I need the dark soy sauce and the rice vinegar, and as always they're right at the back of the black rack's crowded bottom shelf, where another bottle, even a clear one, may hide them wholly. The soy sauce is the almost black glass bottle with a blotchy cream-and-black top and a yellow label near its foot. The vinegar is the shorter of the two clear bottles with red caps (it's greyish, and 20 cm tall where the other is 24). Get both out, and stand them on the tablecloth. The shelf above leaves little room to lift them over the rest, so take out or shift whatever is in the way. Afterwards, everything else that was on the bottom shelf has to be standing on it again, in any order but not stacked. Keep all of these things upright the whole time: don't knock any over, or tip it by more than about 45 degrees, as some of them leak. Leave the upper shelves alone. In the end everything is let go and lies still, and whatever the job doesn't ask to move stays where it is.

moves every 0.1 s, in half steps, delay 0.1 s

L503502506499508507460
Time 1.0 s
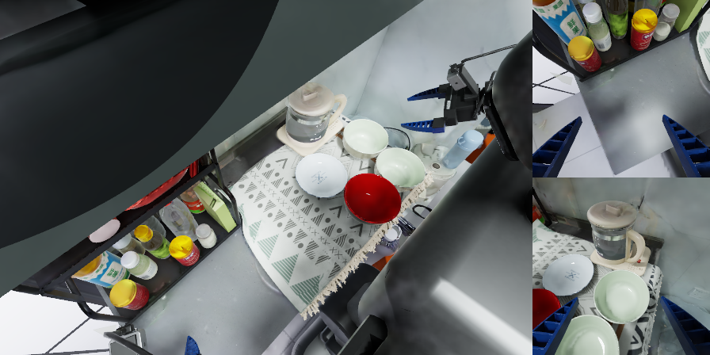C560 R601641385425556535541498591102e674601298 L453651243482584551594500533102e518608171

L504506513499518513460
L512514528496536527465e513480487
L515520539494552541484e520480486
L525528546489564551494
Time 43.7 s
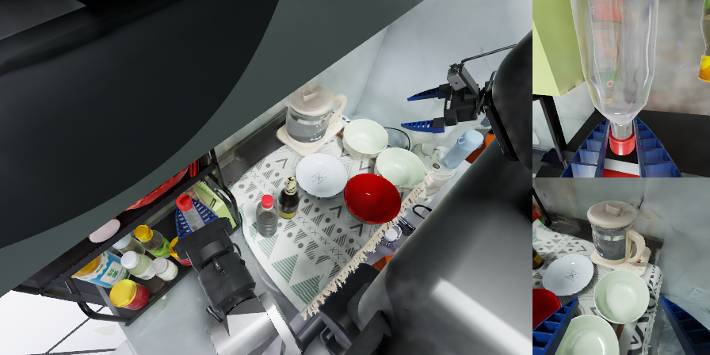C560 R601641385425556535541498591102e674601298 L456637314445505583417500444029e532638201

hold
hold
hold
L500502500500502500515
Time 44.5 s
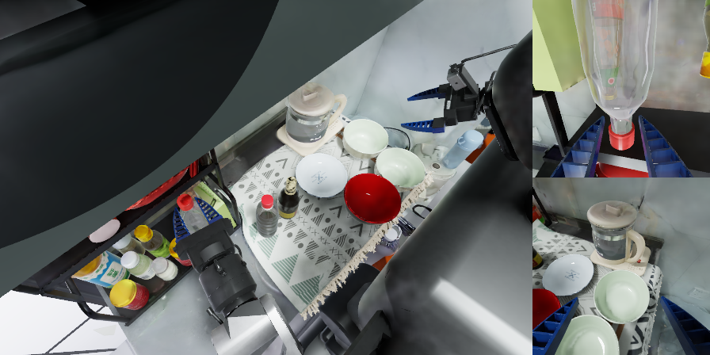C560 R601641385425556535541498591102e674601298 L458636313445503584416500445043e533636198

L558494409
L563490397
L565484399
L547488426
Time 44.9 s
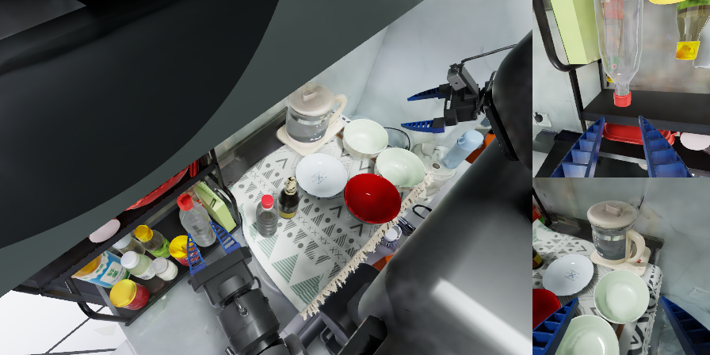C560 R601641385425556535541498591102e674601298 L469632296445502584416500445043e542623183

L528496451
L512500476
L506504491
L501504499
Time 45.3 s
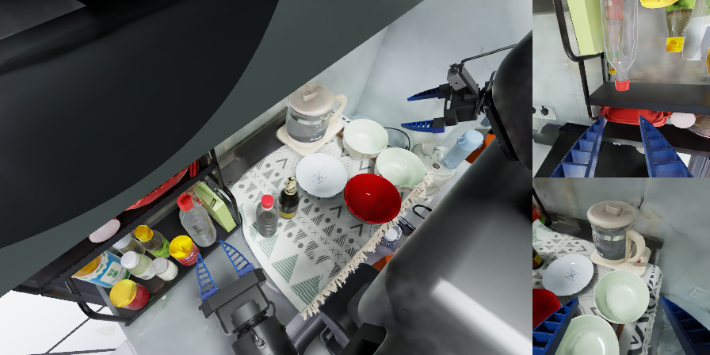C560 R601641385425556535541498591102e674601298 L474630287445503584416500445043e547612174

L501504499
L500504497
L500504497
L501504499
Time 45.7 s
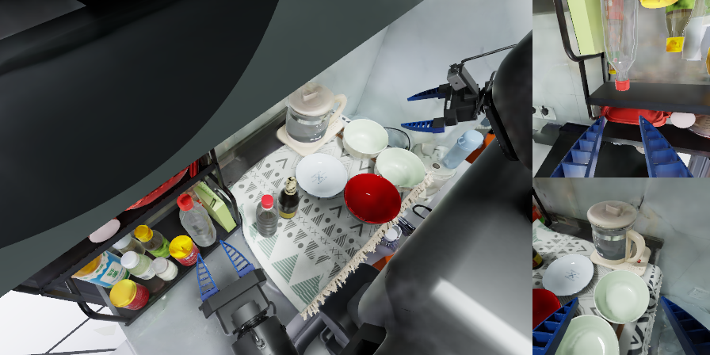C560 R601641385425556535541498591102e674601298 L474630287445503584416500445043e547611174

hold
hold
hold
hold
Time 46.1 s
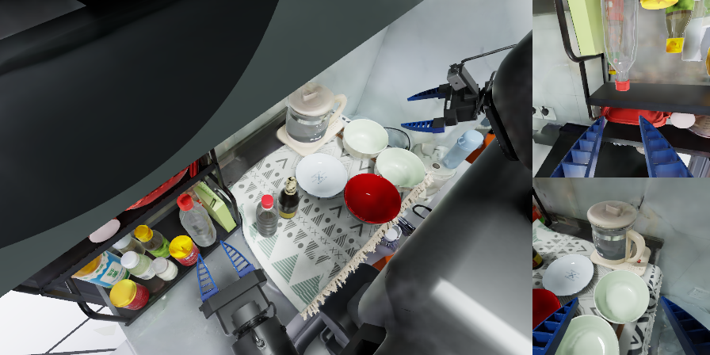C560 R601641385425556535541498591102e674601298 L474630287445504584416500445043e547611174

hold
hold
hold
hold
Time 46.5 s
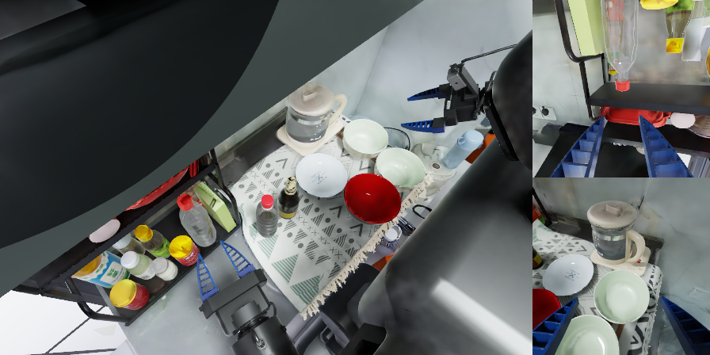C560 R601641385425556535541498591102e674601298 L474630287445504584416500445043e547611174

done
